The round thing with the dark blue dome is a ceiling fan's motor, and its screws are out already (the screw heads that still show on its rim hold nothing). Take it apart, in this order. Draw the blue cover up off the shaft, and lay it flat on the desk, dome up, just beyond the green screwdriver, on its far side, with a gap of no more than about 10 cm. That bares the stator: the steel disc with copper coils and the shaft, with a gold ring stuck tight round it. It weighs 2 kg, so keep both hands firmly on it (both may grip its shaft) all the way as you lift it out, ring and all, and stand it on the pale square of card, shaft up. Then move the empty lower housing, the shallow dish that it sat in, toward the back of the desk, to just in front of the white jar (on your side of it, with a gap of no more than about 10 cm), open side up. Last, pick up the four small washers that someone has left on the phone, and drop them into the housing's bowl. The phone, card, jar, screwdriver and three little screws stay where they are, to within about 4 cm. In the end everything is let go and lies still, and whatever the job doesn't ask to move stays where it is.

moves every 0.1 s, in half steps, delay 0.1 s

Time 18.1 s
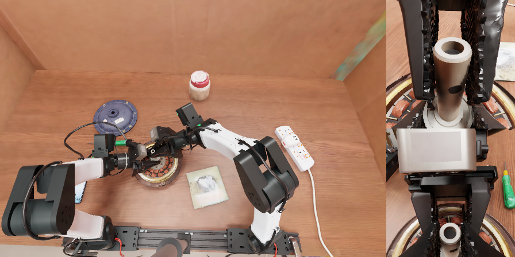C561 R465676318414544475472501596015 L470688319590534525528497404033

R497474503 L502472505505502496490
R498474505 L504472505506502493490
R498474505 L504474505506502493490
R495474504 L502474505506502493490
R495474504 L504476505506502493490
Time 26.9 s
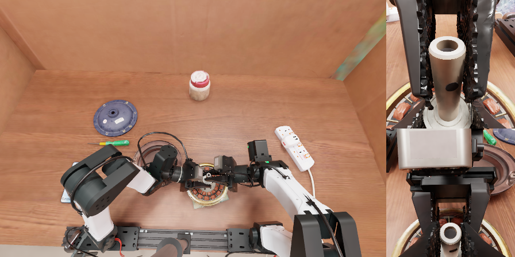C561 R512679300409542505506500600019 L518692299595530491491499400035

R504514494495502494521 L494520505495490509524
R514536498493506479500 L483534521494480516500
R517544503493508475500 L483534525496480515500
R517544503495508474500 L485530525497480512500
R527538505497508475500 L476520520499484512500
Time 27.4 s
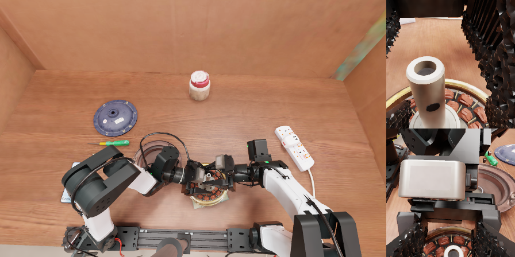C561 R510675299406533503503499600044 L520691296595529487487498401062

R535532504496508477500 L466510518500486509500
R557512509504506480500 L443484519502490505500
R579492519511504482500 L423466520507494501500
R593478539521512479515 L412464518505488506500
R600474551530518475515 L413468516504482514500
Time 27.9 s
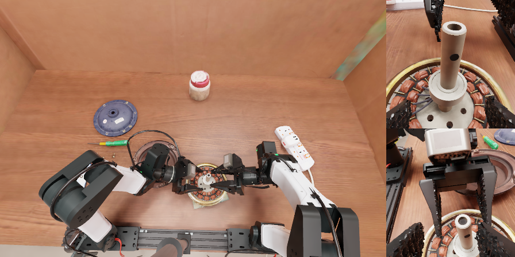C561 R518673297407536505511515598047 L509690299593535494497492400062

R604474558524530471526 L414480519501470526500
R606474559515538469520 L415486530500460533500
R599474554506540469524 L411498541499452542500
R592474548496540471515 L408504549497448547500
R570488534489532476512 L408500558498446549500
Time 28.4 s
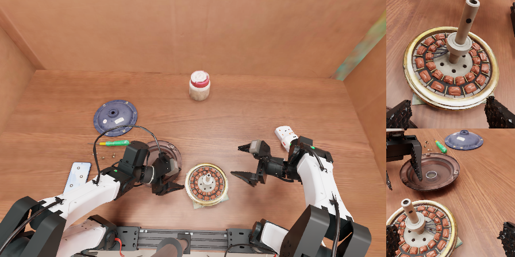C561 R537663310415541533536500593088 L491687299583555508521482404062

R556498523487526482506 L408488568500444548500
R537510509488516483500 L404486570500442548500
R529512506492510482500 L401488567497440552500
R524514504494506483500 L403490562496444550500
R524514504496504482500 L405488561497446547500
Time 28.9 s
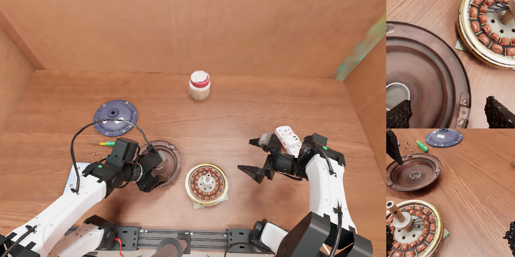C561 R542660313420543541547503588096 L473687305555580524556486418062

R521514503496504482500 L423488553500456538500
R521514503496504482500 L440490543502466528500
R518514501497502484500 L461494531502478519500
R513512500497502488500 L474496525503486512500
R509510500499500492500 L484494523504492509500
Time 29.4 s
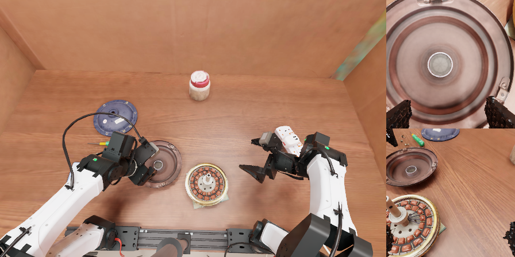C561 R544661314423548542549502587096 L463686310534589531573495431062

R504506500 L487494519503494507500
L490492518502494505500
L490492518502494505500
L493494514502496504500
L495498509
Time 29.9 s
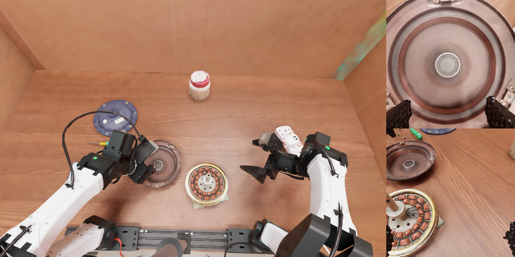C561 R545662314425551541549501587096 L462686312531589532574498433062

L497500503
hold
hold
hold
hold
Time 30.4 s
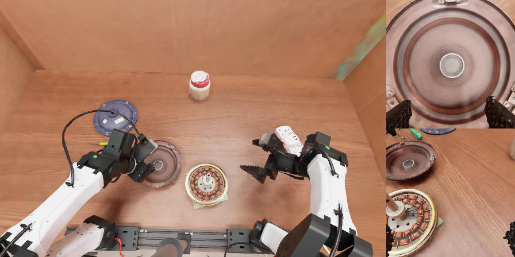C561 R545662314425551542549501587096 L461686312530589533575499434062

L504510505
L510522508
L523554521
L532584523
L532606507491502504500
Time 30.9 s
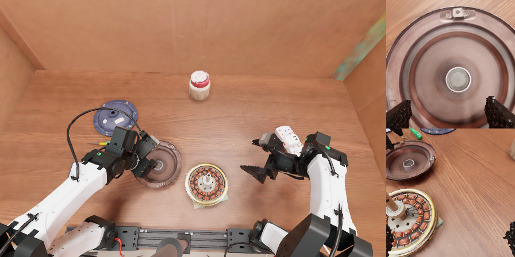C561 R545662314425551542549501587096 L463688318531587537576501435062

L527608492487502506500
L518582487491500504500
L510562484493500503500
L503542479493500503500
L501530478493502503500
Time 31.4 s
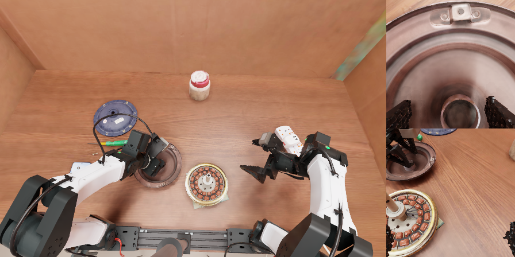C561 R545662314424550542549501587096 L468702323530588536576500435062

L502522475495504502500
L502520475495504502500
L502520475495504502500
L502520475495504502500
L500516480
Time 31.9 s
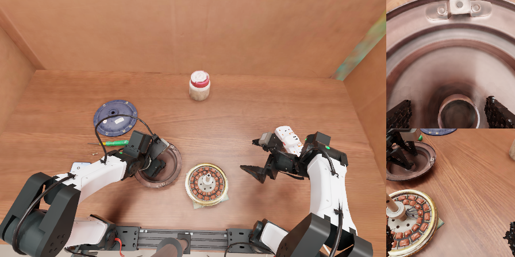C561 R545662314424550542549501587096 L468703321530589534576500435062

L499510489
L500506496
L501504497
hold
hold
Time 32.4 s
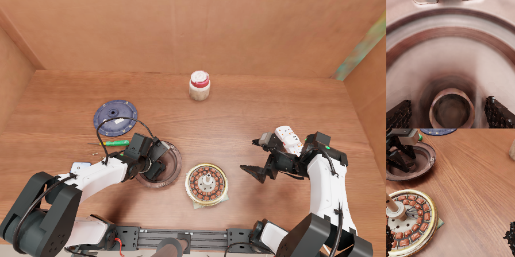C561 R545662314424550542549501587096 L468705320530590533575499434062

hold
hold
L500500500500500500460
L500500500500500500460
L498500501500500500460
L498500501500500500460
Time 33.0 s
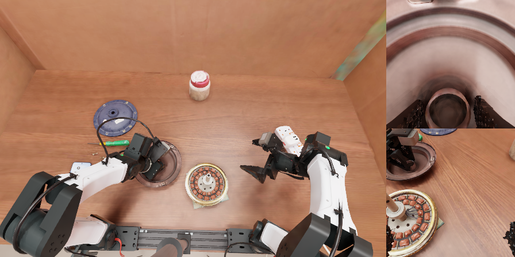C561 R545662314424550542549501587096 L469705319530590532575499434042

L498500501500498500460
hold
L498486501
L498474501
L502440505
L510406517
L542400564513500494490
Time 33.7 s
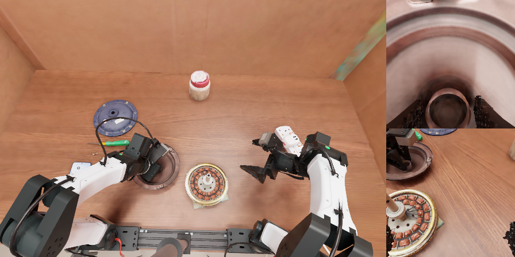C561 R545662314424550542549501587096 L466704315526593526576497435042

L575400611522502490490
L596422634519502489490
L595450626510500493490
L595466622506498495490
L597464625508498494490
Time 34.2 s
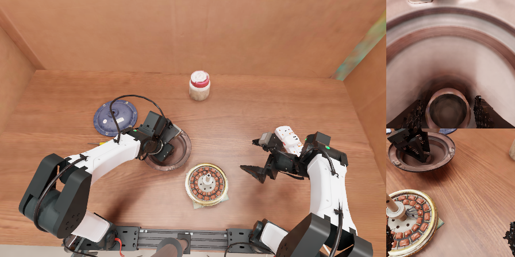C561 R545662314424550542549501587096 L479696334527592529575499434042

L598462629512498492490
L599462631512498492490
L599464626512500492490
L599466626509500491490
L584482607511500491490
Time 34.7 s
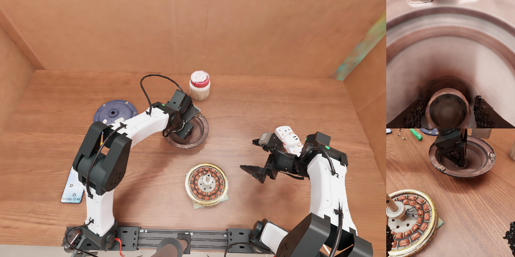C561 R545662314424550542549501587096 L497698357526592528575499434042

L571498588511500491490
L545510554510500493490
L531514534510500493490
L522502523510500493490
L516508515506500495490
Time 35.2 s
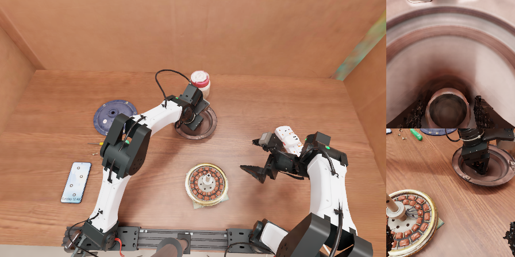C561 R545662314424550542549501587096 L506705369528591531576499434042

L511506506
L508506503
L507506501
L509506500
L507506501
L506506499
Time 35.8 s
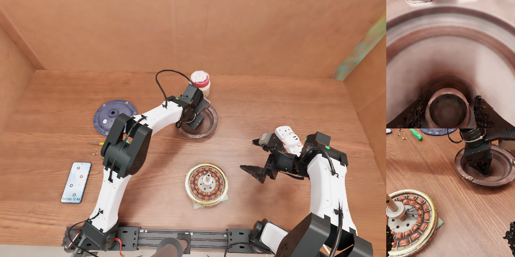C561 R545662314424550542549501587096 L507705370529590533576500435042

L506506499
L506506499
L504506500
L506506499
L504504498
L504504498
L504504498
L504506498
L504504498
L504504498
L504504498
L504504498500502500521
L504502498500502500521
L504502498498502501518
L499498494
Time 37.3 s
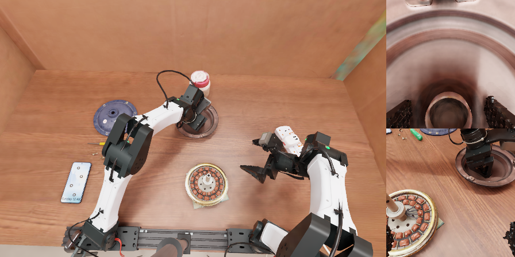C561 R545662314424550542549501587096 L507705371529589534576500435061

L498486490
L495472489
L486436480
L479400472
L445384452498494496500
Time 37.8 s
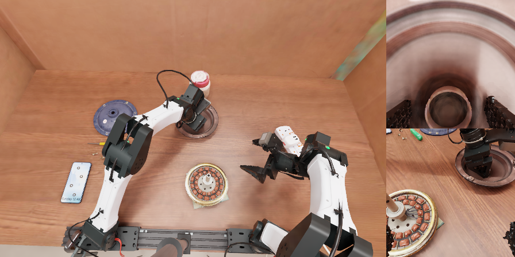C561 R545662314424550542549501587096 L506705368527591531576500435062

L419374442501488493500
L385396427498480495493
L361426423494474496493
L344456417488468499492
L346468412486468498495
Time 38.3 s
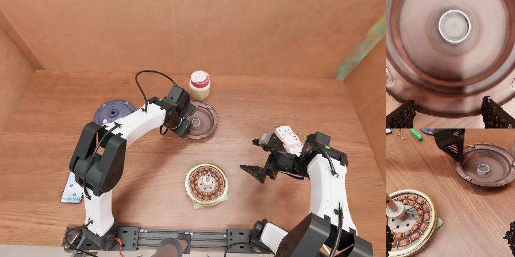C561 R545662314424550542549501587096 L489694352523594525580496440054

L351468410488470497493
L356466410489470496495
L357468409490472498494
L357474407490474498500
L358478406491476500493
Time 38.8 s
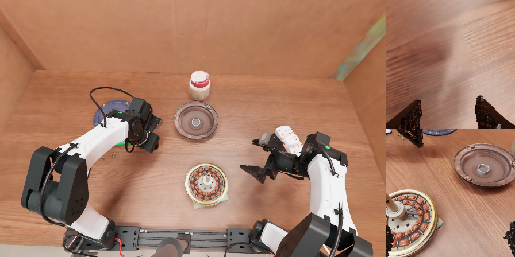C561 R545662314424550542549501587096 L459693332517597515591490460044

L360482405491478500495
L364482404493480499493
L366486403494482501495
L367488402492484501493
L367490402492486501500
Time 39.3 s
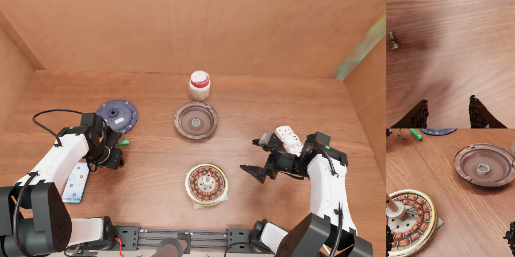C561 R545662314424550542549501587096 L430692313514599506598487483033

L367494402491488504494
L368494398492490506500
L383502406493496508500
L396510416493500508500
L426512439496506506500
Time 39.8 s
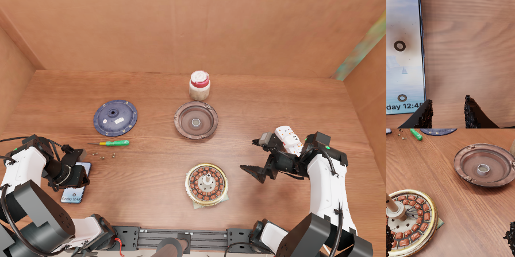C561 R545662314424550542549501587096 L404693295515599500599485501026

L446510459499510507500
L468500477501510508500
L480494485502506505500
L486490489502502505500
L487490491502500505500
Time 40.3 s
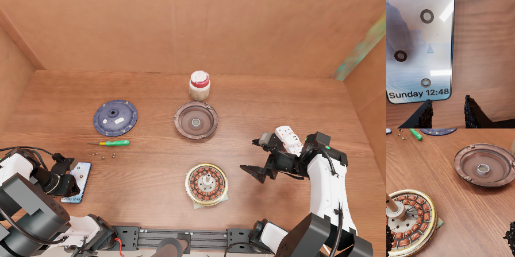C561 R545662314424550542549501587096 L397696289516599497599484498026

L488490492502500505500
L488488492502500505500
L489488494502500505500
L492490497502500505500
L494490501502500505500
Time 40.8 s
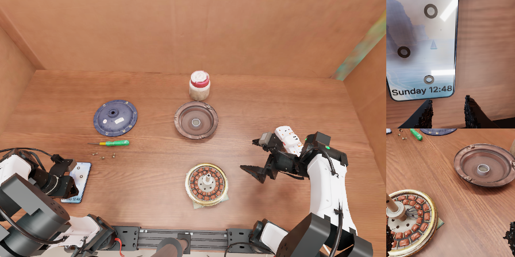C561 R545662314424550542549501587096 L396696288515599497599485498026

L496494502
L498496501
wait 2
L492502501
L484504503
L481522502
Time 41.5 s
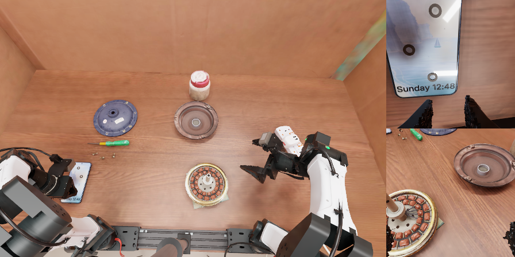C561 R545662314424550542549501587096 L395695288513599498599487498026

L479542503
L491546500
L507544490495500494500
L516534486494500492500
L519528485494500492500
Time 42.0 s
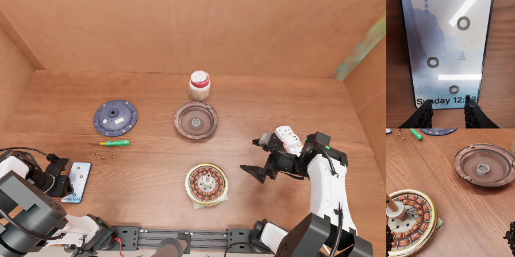C561 R545662314424550542549501587096 L390699290509600501600491498026

L518524485494500492500
L518522485494500492500
L518520485494500492500
L518520487494500492500
L513516490495500494500
